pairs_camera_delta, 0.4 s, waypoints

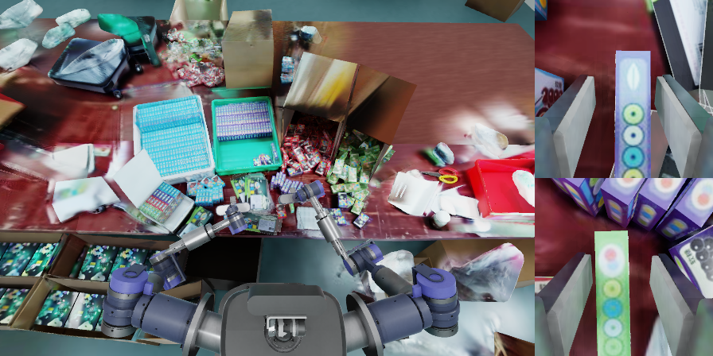R 126 115 1584, -7 13 99, 99 -12 8, 33. L -171 154 1565, -7 5 100, 99 -13 7, 34. Camera 1454, 1 -52 -85

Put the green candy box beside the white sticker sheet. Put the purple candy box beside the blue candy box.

R: position x=+11 y=-31 z=-62 rotation rx=+0.5 ry=-0.7 rz=-0.1 grip=+32 | L: position x=-8 y=-26 z=-63 rotation rx=+0.4 ry=+0.5 rz=-0.1 grip=+31
